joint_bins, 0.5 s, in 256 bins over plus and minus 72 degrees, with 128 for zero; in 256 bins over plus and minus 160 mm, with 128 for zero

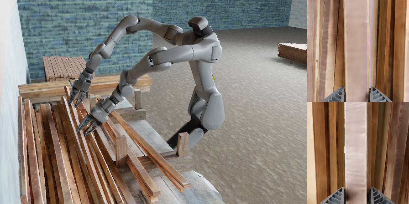R joints 48 -47 -146 -95 36 -30 24, 531 -349 182, 47 -8 -88, 88 1 47, 32. L joints -24 16 121 -95 -68 53 28, 540 11 150, 74 -6 -67, -67 -3 -74, 31. Base. Camera 760 1645 908, -34 -88 -34, -93 36 0

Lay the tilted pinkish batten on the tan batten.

128 128 128 128 128 128 128 99 128 128 128 128 128 128 128 1 128 128 128
